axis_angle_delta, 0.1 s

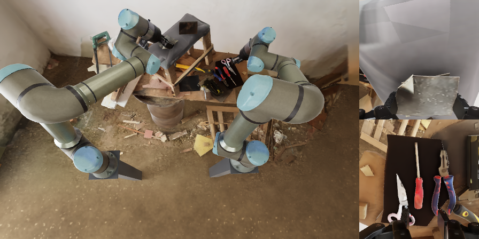R 576 -401 160, 26 17 -95, -42 91 4, 41. L 600 13 319, 38 -49 -79, 78 63 -1, 73. Camera -152 -13 1092, 36 -2 -93, -4 -100 1

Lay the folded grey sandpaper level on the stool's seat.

right position: 0.0 0.0 0.0; rotation: -0.40 -0.90 0.18 0.1; gripper: 4.0
left position: 0.0 0.0 -0.5; rotation: 0.32 0.93 0.17 0.1; gripper: 3.3
